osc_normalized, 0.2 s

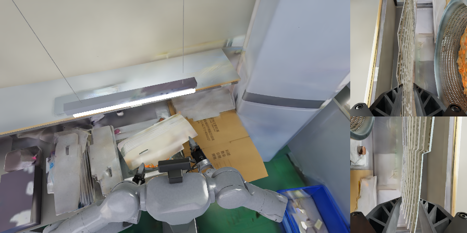R 357 -108 171, 95 31 9, -8 -3 100, 18. L 237 167 181, 96 -28 6, 6 1 -100, 13. Camera -184 7 1273, 54 -4 -84, -11 -99 -3

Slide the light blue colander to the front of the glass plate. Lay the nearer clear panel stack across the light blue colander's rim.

[-0.025, 0.060, -0.030, -0.008, -0.001, 0.013, 1.00, -0.036, 0.055, -0.030, 0.000, 0.000, 0.000, 1.00]
